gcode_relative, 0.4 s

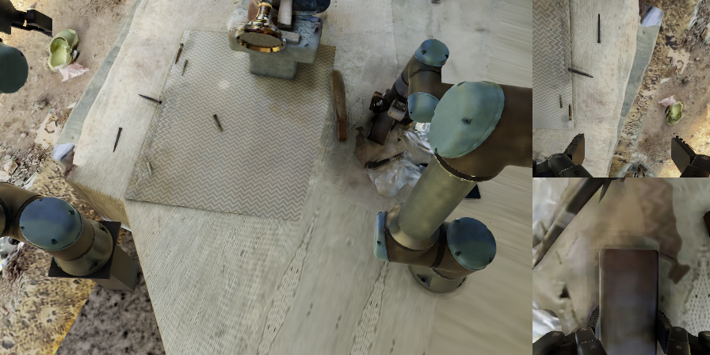R 432 -358 32, 2 13 -99, 37 92 12, 57. L 379 532 405, 47 0 -88, -1 100 0, 87. Camera -295 -17 1115, 43 1 -90, 5 -100 1

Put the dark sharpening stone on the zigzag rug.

T1 G91 G1 X0.2 Y-0.3 Z18.2 A0.0 B0.0 C0.0 S16.8
T2 G91 G1 X0.0 Y0.0 Z0.0 A0.0 B0.0 C0.0 S87.6
